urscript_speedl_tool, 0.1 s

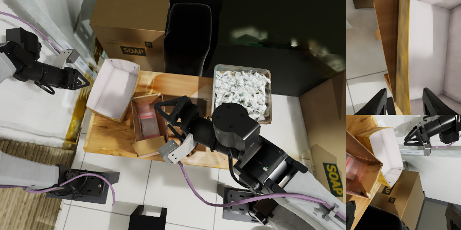R -15 437 111, -80 42 42, -31 -90 31, 89. L -324 591 276, 42 89 17, 90 -37 -25, 36. Camera 701, 0 97 26, 100 0 0

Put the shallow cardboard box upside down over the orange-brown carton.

speedl(in_tool([0.016, 0.026, -0.002, -0.06, 0.23, -0.41]), a=5) # right
rq_move(0) # right
speedl(in_tool([0.002, 0.004, 0.000, 0.00, 0.00, 0.00]), a=5) # left
rq_move(154) # left
